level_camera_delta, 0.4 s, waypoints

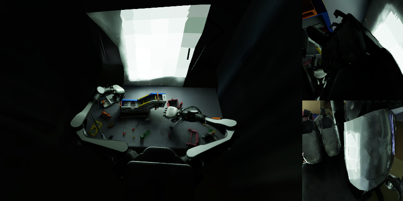R 178 1166 562, -19 96 -18, 86 8 -51, 17, tips 31 93 72, 33 50 76, 27 73 8, 43 70 -3, 56 69 -17. L -231 1065 664, 32 85 -41, 51 21 84, 0, tips 28 -82 75, 28 -55 76, 22 -72 16, 37 -71 6, 54 -70 -5. Camera 1221, 1 84 54, 100 -2 0

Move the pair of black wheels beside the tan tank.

R543500498497519495513t500502501i500498501 L500500500500500500500t500500500i500500500
